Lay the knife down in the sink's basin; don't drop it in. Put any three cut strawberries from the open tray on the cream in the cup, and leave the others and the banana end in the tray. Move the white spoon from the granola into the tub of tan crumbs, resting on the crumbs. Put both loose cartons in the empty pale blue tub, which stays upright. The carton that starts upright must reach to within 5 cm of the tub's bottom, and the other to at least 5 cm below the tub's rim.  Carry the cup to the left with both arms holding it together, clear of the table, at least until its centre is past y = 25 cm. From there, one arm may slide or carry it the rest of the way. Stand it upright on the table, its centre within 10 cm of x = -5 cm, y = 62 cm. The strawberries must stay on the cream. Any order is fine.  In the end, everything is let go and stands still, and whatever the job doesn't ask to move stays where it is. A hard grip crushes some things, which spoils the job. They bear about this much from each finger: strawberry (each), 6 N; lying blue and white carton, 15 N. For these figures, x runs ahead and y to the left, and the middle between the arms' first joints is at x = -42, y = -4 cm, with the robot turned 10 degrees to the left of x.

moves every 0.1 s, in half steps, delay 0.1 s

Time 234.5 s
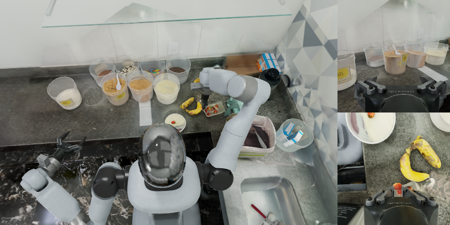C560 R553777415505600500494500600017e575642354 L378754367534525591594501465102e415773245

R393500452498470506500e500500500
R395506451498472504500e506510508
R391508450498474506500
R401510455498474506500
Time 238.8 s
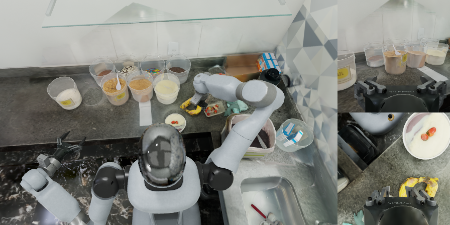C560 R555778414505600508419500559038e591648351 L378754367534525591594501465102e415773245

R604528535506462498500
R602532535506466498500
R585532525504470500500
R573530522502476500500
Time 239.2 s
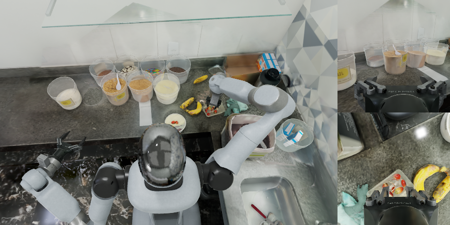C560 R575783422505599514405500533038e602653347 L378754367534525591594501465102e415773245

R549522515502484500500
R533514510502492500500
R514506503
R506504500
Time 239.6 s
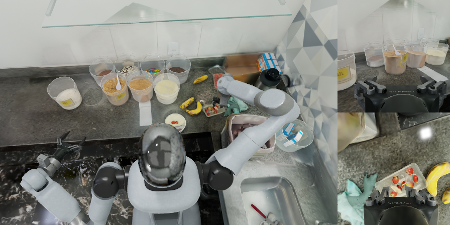C560 R585786426504599517402500522038e608658346 L378754367534525591594501465102e415773245

hold
hold
R502520502500500500495
R502538504500500500495
R500556506498500500495
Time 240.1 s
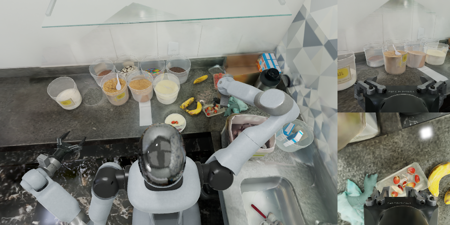C560 R585790426504599517402500522035e608660348 L378754367534525591594501465102e415773245

R500564508498500500495
R500554508500500500495
R500542506
R500532506e485510521
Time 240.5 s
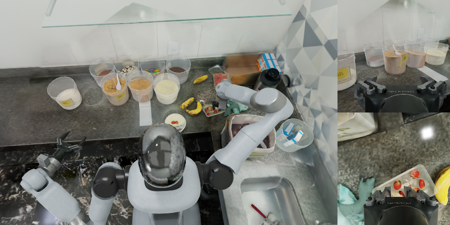C560 R586801428503599516402500522030e607665353 L378754367534525591594501465102e415773245

R500530504e483506521
R504516502500500500495
R502506500500500500495
R502500502500500500495
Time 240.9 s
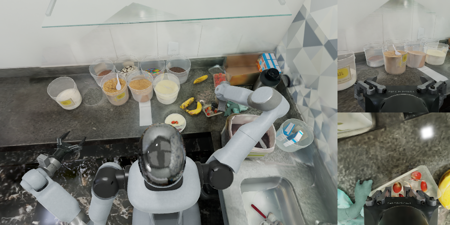C560 R585805428503599516402499521026e605666355 L378754367534525591594501465102e415773245

R500500502500500500495
R500500502500500500495
R500500500500500500495
R500500500500500500495
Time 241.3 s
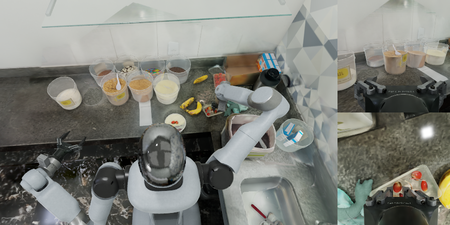C560 R586805428503599516402499521020e605666355 L378754367534525591594501465102e415773245

R500500500500500500495
hold
hold
hold
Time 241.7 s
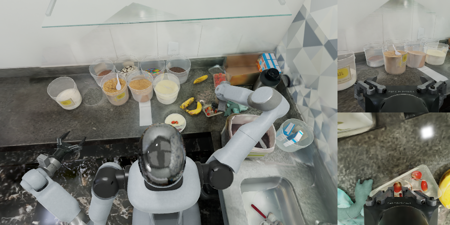C560 R586805428503599516402499521017e605666355 L378754367534525591594501465102e415773245

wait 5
R498482498
R498466494
R494444492
R491432486
R457428482
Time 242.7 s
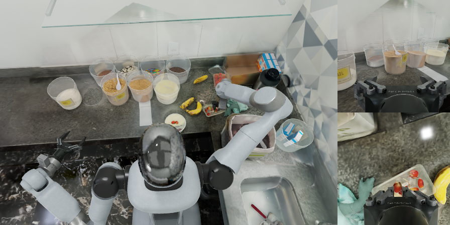C560 R584794427503599516402500521017e604660351 L378754367534525591594501465102e415773245

R425432478500498500500e463444484
R397438475500494500500e448444495
R391444476500494498500
R386458470500492498500
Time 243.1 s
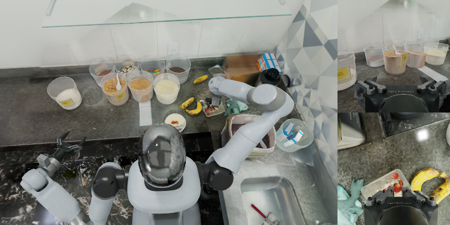C560 R566782422503599516402499521017e597650349 L378754367534525591594501465102e415773245

R384464470502492500500
R384478468
R386490468500494498500
R388502466498492498500
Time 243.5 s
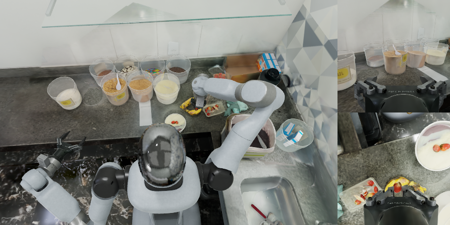C560 R543777416502599517402499518017e585644351 L378754367534525591594501465102e415773245

R388510464498494500500
R396512465500496500500
R402510467500494498500
R431508476e482522529
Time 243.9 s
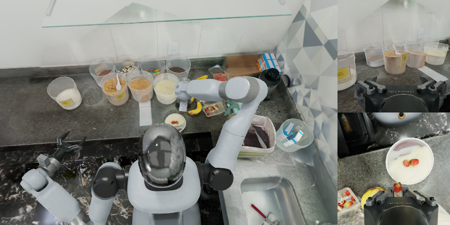C560 R521778410502599516401500514017e574644356 L378754367534525591594501465102e415773245

R453506484e505530528
R476504493
R490500499
hold
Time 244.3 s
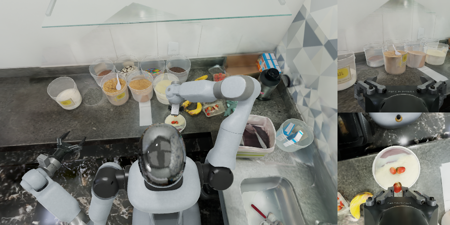C560 R515779408502599516401500513017e572647360 L378754367534525591594501465102e415773245

hold
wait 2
R500514498
R500528500
R500540498e511534527
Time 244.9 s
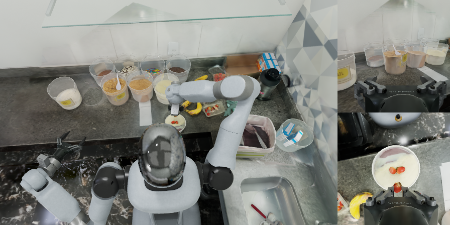C560 R515781408502599517401500513017e572648361 L378754367534525591594501465102e415773245

R502546498e518544531
R500540496
R500530498
R500524502
